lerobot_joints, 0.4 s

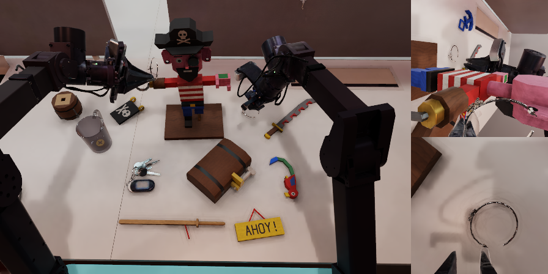R joints 14 133 123 -62 -12 -25, 499 -143 62, 19 27 -94, 66 -75 -8, 17. L joints -2 109 93 -31 58 -43, 466 140 208, 32 -86 -39, 10 -38 92, 2. Camera -21 -14 690, 54 2 -84, 2 -100 -1
{"right_j1.pos": 13.6, "right_j2.pos": 132.8, "right_j3.pos": 122.5, "right_j4.pos": -61.9, "right_j5.pos": -12.1, "right_j6.pos": -24.9, "right_grip.pos": 20, "left_j1.pos": -1.7, "left_j2.pos": 109.0, "left_j3.pos": 92.9, "left_j4.pos": -30.6, "left_j5.pos": 58.0, "left_j6.pos": -42.8, "left_grip.pos": 2}

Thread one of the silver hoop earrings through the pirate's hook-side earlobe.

{"right_j1.pos": 13.6, "right_j2.pos": 132.8, "right_j3.pos": 122.5, "right_j4.pos": -61.9, "right_j5.pos": -12.1, "right_j6.pos": -24.9, "right_grip.pos": 19, "left_j1.pos": -1.8, "left_j2.pos": 109.3, "left_j3.pos": 92.7, "left_j4.pos": -29.7, "left_j5.pos": 59.1, "left_j6.pos": -42.9, "left_grip.pos": 0}
